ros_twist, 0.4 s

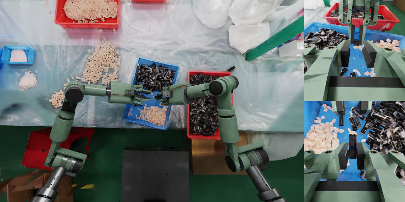R 566 -1 73, 2 54 -84, 100 -4 -1, 14. L 568 60 105, 1 -87 -50, -100 -1 0, 22. Camera 451 41 834, 12 0 -99, 2 -100 0

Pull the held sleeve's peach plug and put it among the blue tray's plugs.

right_twist: {linear: {x: 0.003, y: -0.025, z: 0.011}, angular: {x: 0.27, y: -0.01, z: 0.03}}
right_gripper: {position: 0.000}
left_twist: {linear: {x: -0.002, y: -0.022, z: -0.015}, angular: {x: 0.00, y: 0.00, z: 0.00}}
left_gripper: {position: 0.024}
